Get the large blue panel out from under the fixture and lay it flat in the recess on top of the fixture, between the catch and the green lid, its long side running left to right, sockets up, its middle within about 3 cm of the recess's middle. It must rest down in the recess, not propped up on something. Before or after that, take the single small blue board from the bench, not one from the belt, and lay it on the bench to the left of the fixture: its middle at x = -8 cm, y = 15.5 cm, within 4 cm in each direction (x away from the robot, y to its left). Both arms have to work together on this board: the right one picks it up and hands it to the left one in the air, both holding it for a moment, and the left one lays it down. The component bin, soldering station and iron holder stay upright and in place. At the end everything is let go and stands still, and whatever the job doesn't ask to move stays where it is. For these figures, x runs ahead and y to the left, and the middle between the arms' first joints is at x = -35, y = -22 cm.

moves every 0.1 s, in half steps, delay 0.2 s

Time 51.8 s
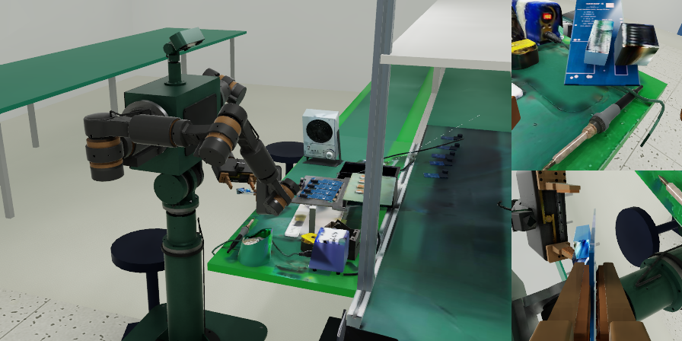C520 R502679677466541585498590456002e488595576 L493687699527519406406482470071e453691842

L504496492
hold
hold
hold
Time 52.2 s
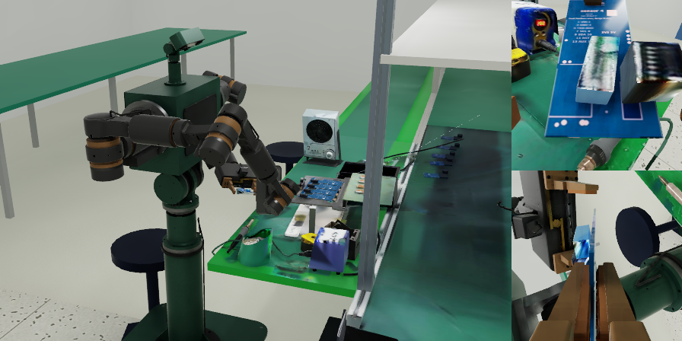C520 R502679677466541585498590456002e488595576 L494686694527517405406483470071e457697835

L500500500500502500468
L500500500500502500468
L500500500500500500478
L500500500500500500489
L500500500500500500492
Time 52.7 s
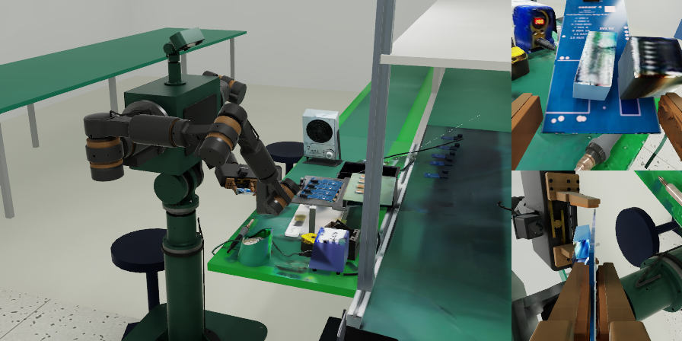C520 R503679677466541585498590456002e488595576 L494687694526518405406483471049e458697835

L500500500500500500492
L500500500500500500492
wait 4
R500500500500500500514
R501500502500500500513
R500500500500500500507
